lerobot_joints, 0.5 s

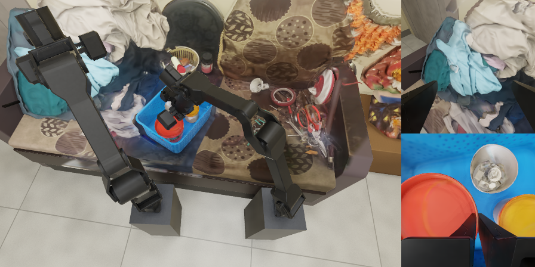R joints 50 122 107 -57 -3 3, 305 150 85, 17 27 -95, 74 -67 -6, 1. L joints 33 76 105 -60 0 0, 288 419 397, 72 48 -51, 55 -84 -1, 85. Camera -177 48 849, 47 2 -88, 4 -100 -1
{"right_j1.pos": 50.2, "right_j2.pos": 121.8, "right_j3.pos": 107.1, "right_j4.pos": -56.9, "right_j5.pos": -2.5, "right_j6.pos": 3.4, "right_grip.pos": 2, "left_j1.pos": 33.3, "left_j2.pos": 75.7, "left_j3.pos": 104.9, "left_j4.pos": -59.9, "left_j5.pos": -0.3, "left_j6.pos": 0.3, "left_grip.pos": 99}

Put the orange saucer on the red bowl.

{"right_j1.pos": 50.3, "right_j2.pos": 122.1, "right_j3.pos": 102.9, "right_j4.pos": -52.4, "right_j5.pos": -2.3, "right_j6.pos": 3.5, "right_grip.pos": 0, "left_j1.pos": 33.3, "left_j2.pos": 75.7, "left_j3.pos": 104.9, "left_j4.pos": -59.9, "left_j5.pos": -0.3, "left_j6.pos": 0.3, "left_grip.pos": 99}
